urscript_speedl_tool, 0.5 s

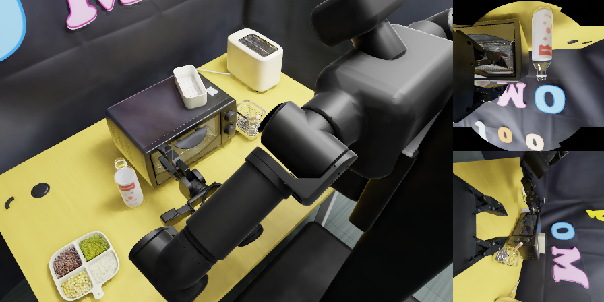R 218 786 726, -98 17 6, 7 0 100, 59. L -183 751 632, -66 -13 74, 9 -99 -10, 46. Camera 927, 0 76 65, 100 0 0

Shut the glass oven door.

speedl(in_tool([0.000, 0.000, 0.000, 0.00, 0.00, 0.00]), a=5) # right
rq_move(113) # right
speedl(in_tool([-0.007, 0.002, -0.053, 0.01, -0.03, 0.03]), a=5) # left
rq_move(147) # left
